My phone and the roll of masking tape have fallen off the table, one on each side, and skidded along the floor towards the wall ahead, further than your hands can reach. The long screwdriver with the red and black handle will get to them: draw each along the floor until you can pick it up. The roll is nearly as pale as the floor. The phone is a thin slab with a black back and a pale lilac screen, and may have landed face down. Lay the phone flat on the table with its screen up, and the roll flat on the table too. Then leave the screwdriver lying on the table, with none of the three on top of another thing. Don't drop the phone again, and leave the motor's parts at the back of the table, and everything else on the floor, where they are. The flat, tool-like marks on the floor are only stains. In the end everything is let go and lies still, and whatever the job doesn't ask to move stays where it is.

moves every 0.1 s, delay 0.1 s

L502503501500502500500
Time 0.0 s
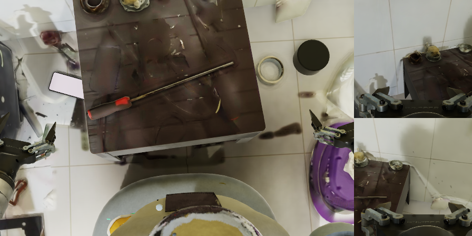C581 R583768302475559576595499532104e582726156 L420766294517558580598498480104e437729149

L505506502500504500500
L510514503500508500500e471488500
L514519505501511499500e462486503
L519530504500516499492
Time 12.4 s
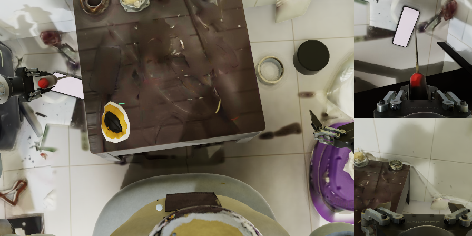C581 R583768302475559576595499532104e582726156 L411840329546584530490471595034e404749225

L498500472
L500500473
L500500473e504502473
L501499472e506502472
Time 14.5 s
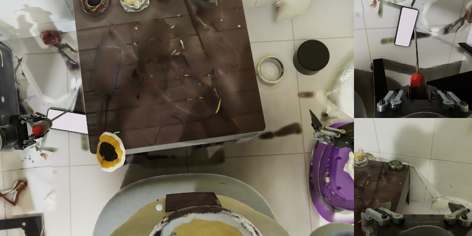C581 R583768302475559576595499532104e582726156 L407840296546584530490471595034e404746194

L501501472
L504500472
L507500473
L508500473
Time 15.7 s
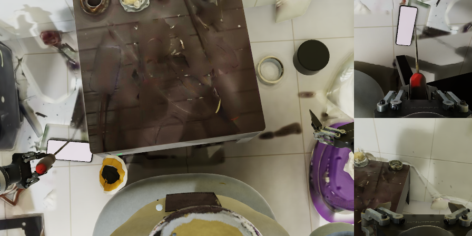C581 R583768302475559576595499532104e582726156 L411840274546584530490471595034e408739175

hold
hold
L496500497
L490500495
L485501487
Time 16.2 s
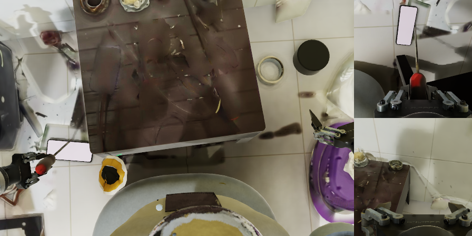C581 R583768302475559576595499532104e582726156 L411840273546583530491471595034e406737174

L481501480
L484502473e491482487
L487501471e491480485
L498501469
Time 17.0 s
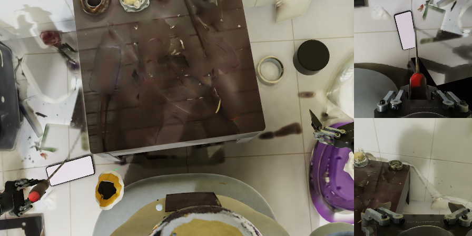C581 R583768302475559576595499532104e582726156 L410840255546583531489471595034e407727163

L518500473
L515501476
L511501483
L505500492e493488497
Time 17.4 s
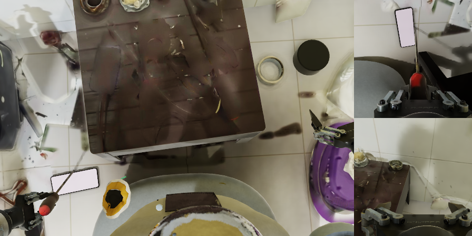C581 R583768302475559576595499532104e582726156 L415840247546584530490472595034e407722158

L502500497e490490501
L501500498
hold
hold
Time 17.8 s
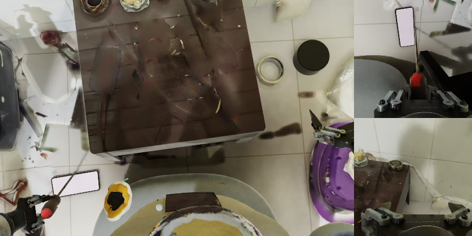C581 R583768302475559576595499532104e582726156 L416840246546584530490471595034e406719157

hold
L501495501
L503489502500499501490
Re515487496 L505477508502498502490
Re519483495 L507467512504497502490e497477488
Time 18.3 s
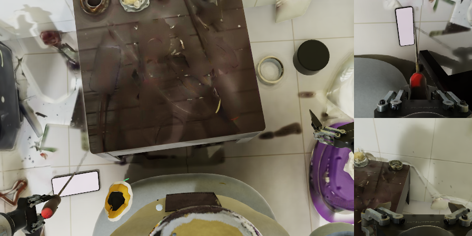C581 R583767303475559577595499531104e583725156 L417835247544584531489471595034e406716155

R499503498 L507455520507498502490e497473487
L506448525509500503490
Re516486497 L502444534513501502490
Re520482497 L499444537516501501490
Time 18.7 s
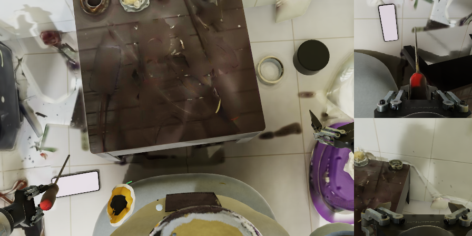C581 R583767303475559577595499532104e587722155 L420816256541581542489459591034e406708151

R500502498 L494445539517502501490
L494446540517503501490e494487499
R498499500499501502500 L493446541518503501490e490486502
R495499501499501503500e516487500 L494447539518503501490
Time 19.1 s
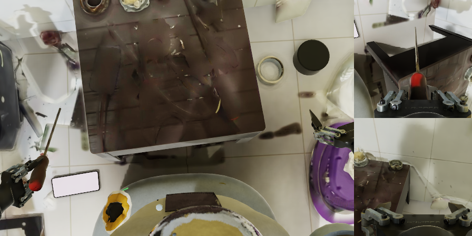C581 R583768302475560576595500531104e590719155 L417794273542569559493437578034e406704149

R489496503498503506500e516491502 L495448538517503501490
R482496503495504509500 L496448540517503501490e487493508
R474493506494506513493 L505454539515502501490e482490511
R469490510494507516493e524498512 L515463534511502501490
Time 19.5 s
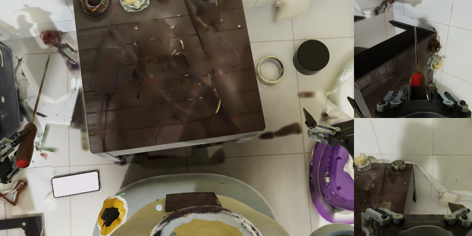C581 R577768303472562573596515524102e596718157 L416774289543554572496421561034e402703152

R466488510494508518491e547479514 L532473530508502500490
R466494505491507517495 L543479530506502500490
R465495504491507517493 L557485527504502500490e484509519
R465493507492508518495e520507520 L562490525e482513524
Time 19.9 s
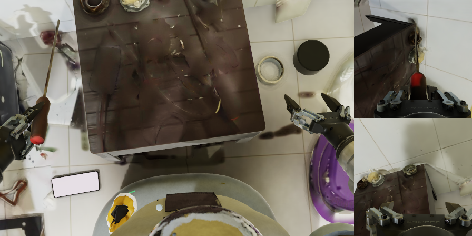C581 R563764306465562570590542508093e605719164 L430767301543549576498417555034e397706158

R465492507491508518493e514513521 L568491522
R465493506491508518495 L567491523
R465492507492508518493 L567490524
R465493506491508518495e514511523 L567490524
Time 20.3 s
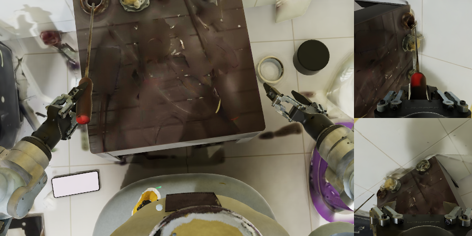C581 R549760309457560568575565490085e608726172 L455765311543549576498417555034e392717171

R466492506491508518493e522504525 L567489524e508555551
R466495503490508518495 L567489525e522561552
R465496504490508518493 L566488526502501498490
R465495504491508519495e492521519 L564488525
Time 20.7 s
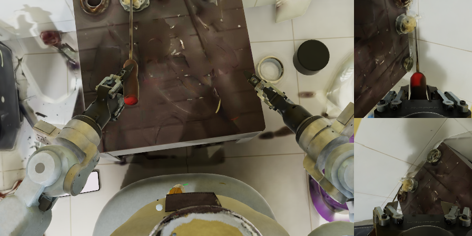C581 R535756312450555567552581472078e608733181 L481763321543549575499417555034e396736191

R465495504491508519493e488521516 L554491521
R466498502489507518495 L545492518
R466497503489507518493 L529495513
R467497503490508518495 L519496509e520514514
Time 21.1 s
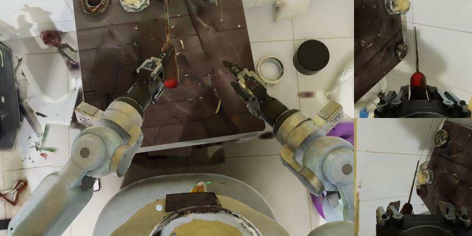C581 R521752316444549567525587457071e600743186 L498761328545548575498416555034e407750206

R471499501491506515494 L508498505e512508505
R475501499492504513500 L503498502
R484503498494502508500 L500498502
R489505496495501505500 L500498502
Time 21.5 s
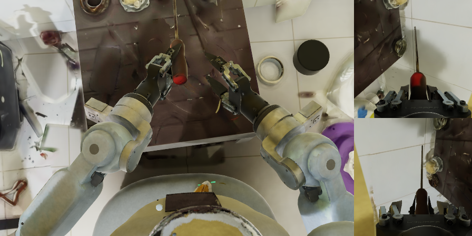C581 R512750318441543568505586449065e590750189 L500761329545548575498416555034e410753208

R494505495496500502500 L500498502
R497506494497499501500 L500499502
R498506494
R499507494497499500500
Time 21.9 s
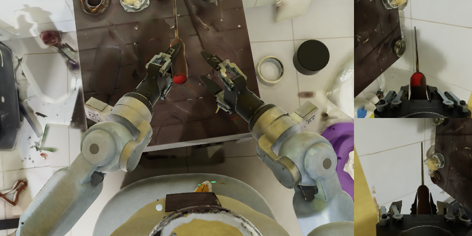C581 R510749318441542568502586449065e588751189 L500761329545548576498416555034e410753208

R499508493497499499500
R499508494497499499500
R499505495
R499502497
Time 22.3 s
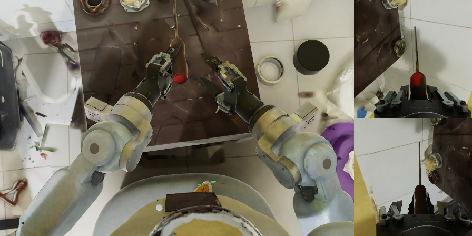C581 R510751317441544567503585447065e588751189 L500761330545548576498416554034e410753208

R499502498
hold
hold
hold
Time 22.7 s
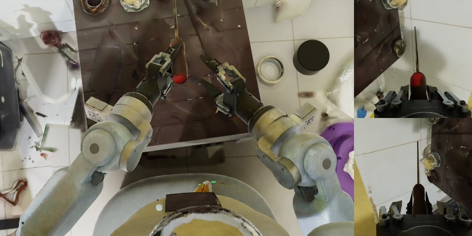C581 R510751317440545567503584446065e588751189 L500761330545548576498416554034e410753208

hold
R497500500
R494500500
R486500500500500501493
R480499501500500501493
R476500501500500501490e499507514
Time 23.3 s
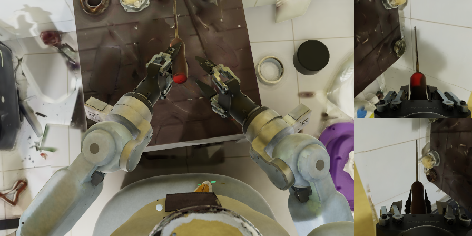C581 R506752316441545567503584446060e587752190 L500761330545548576498416554034e410753208

R476500501500500500494e502506516
R482501500500499500495
R488500501
R495500502500500500460
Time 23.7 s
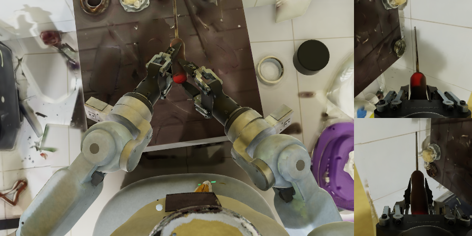C581 R498752316440545566503584446053e586754194 L500761330545548576498416554034e410753208

R498499502500500500460e503500504
R500499502501500500460e504499503
R500499501501500500467
R500500501500500500467
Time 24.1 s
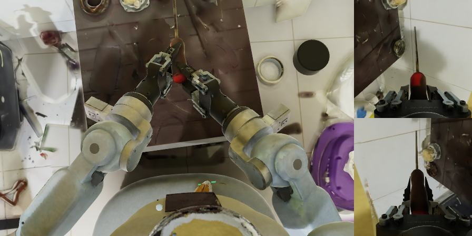C581 R498752316440545567503584446033e587754195 L500760330544548576498416554034e410753208

R500500501500500500467
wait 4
L500500500500500500528
L500500500500500500528
L500500500500500500524
R500498500 L500500500500500500508
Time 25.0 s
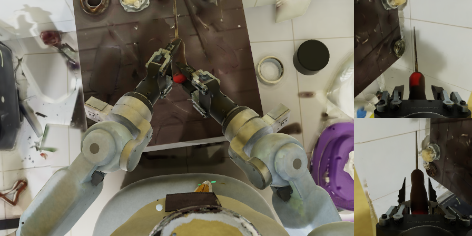C581 R498753316440545566503584446033e587754195 L500760330544548576498416554059e410753208

hold
hold
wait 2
R504501497502500500490 L494499498
R509504494 L488499497
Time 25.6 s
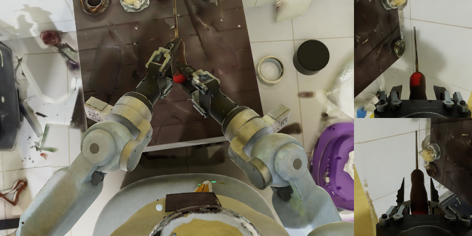C581 R498751316440543567503585448033e588752192 L500760329545548575498416554060e409752207

R519514484504500500490 L474501495499500502500
R527517478507501500490 L465502492499500503500
R539527469506501499490 L453507487498499508500
R547529466506500498490 L447513482496499512500
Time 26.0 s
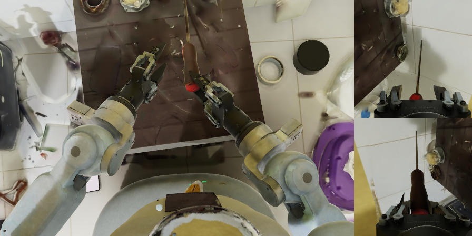C581 R509755309440534572501591458033e597738177 L487761325542552574502417556060e401745201

R556532467503501496490 L447519477494500516500e471468479
R559529470502501496490 L448524474493501519500e474469482
R563523474501501496490 L449527473493501521500
R566522476499501495490 L449528473493500522500
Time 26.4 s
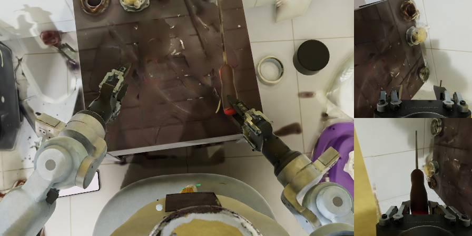C581 R532764298441531575504593464033e607714162 L466771315528568568523427564060e389732195

R565520480498501494490 L450529472492500522500
R564521481498501495490 L451528472492501522500
R556523490495502496490 L451528472492501522500
R550528498490502496490e527479515 L452530470492500521500e490482497
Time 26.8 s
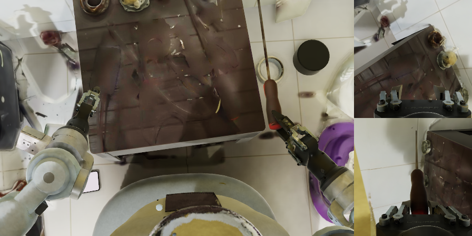C581 R556771293445537574509592461033e613699160 L445782303504581559544445572060e381720194

R535528510486501498490e540488531 L452530470491500521500e494488497
R527533518482502498490 L452532469490500522500
R518533528480502499490 L451530471491501522500
R514534534479501500490 L452531471491501521500
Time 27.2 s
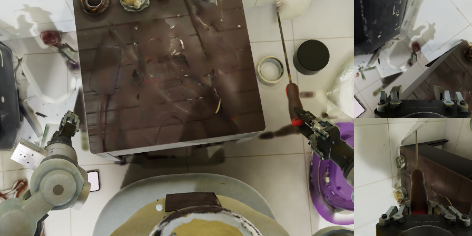C581 R567783300447556564508578438033e626697175 L426794291478584549557471577060e378715193

R513534535479501500490 L453531471492499519500
R515536534478502499490 L457533470492498517500
R515535534478502499490e494561545 L467536472492494511506e512516487
R516534535479502499490e467594533 L476539473492490505506e517522484
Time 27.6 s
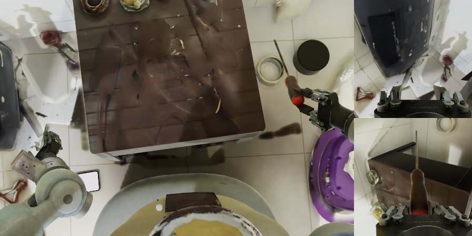C581 R572798312449575543509554416033e634707201 L409806280457582538558493581062e380717192

R509527536482503502490e466582540 L485540476494486498510
R509518536487503501490 L490540479496483493508
R509514522491503500490 L494542480496481491512
R506511512493501500490e483525520 L495542480496480491509e523521484
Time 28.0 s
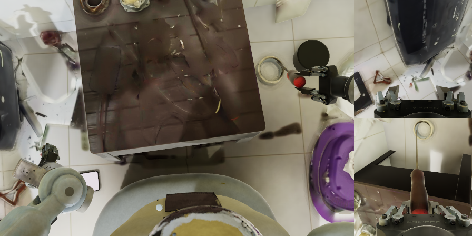C581 R574807324450582528506535407033e625731213 L407823270458588521538496592073e387725187

R503507504496501500490e479526507 L497542482497480490512e525521483
R502502504 L496542481497480490509
R503500501 L495542480497480490512
R502501499e486514498 L495542479497480490509
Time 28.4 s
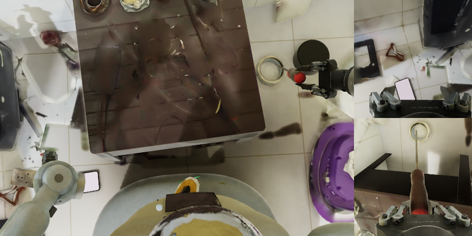C581 R574808325450583525505532405033e620737216 L408838263468594509513495599086e395732183

R502501499e483517498 L496545481497482491511
L497547484497484492507
R503500501 L499552490497488495507e532527503
R501501499 L500556495498492497500e534529509
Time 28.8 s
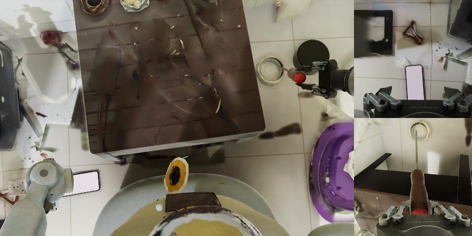C581 R575808325450583526505532405033e617740216 L408860256481598498487499599098e406741182

Re487512499 L505561498499495498500
Re487512499 L504564500499497500500
L508565501
L508564501
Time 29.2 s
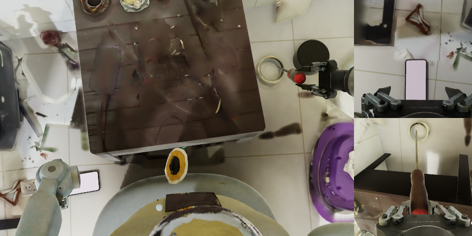C581 R575808325450583525505532405033e615742216 L412885258483599498483499598100e419752191

L505554501
L503545500
L500531499
L500520498
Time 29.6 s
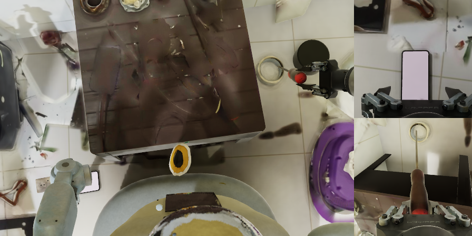C581 R575808325450583525505532405033e614743216 L414904259483599497482500598100e427759202

Re495504500 L499509498
Re495504500 L500503499
hold
hold
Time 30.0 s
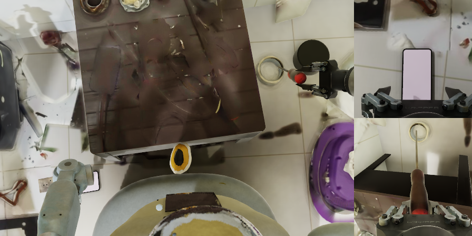C581 R575808324450583525505532405033e613744216 L414906259483598497482500598100e429760206

hold
R498504500
R495508501
R491517501
R489524501
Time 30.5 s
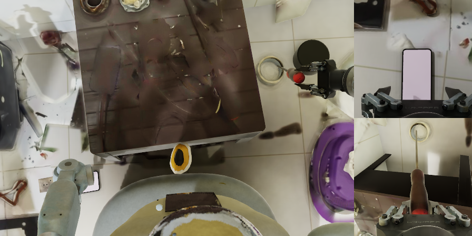C581 R573811325450583526505532405033e612745216 L414906259483598497482500598100e429760206

R493527498
R497526497
R500521492
R500515486e491505490
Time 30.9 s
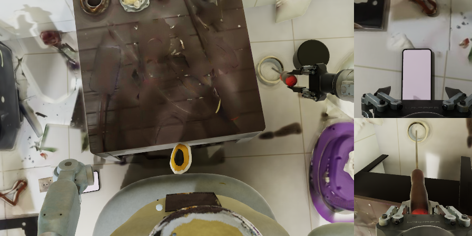C581 R571820325450583526505532406033e609747215 L414906259483598497482500598100e429760206

R502509477e493502480
R502504472
R503500466
R504499461499500501490
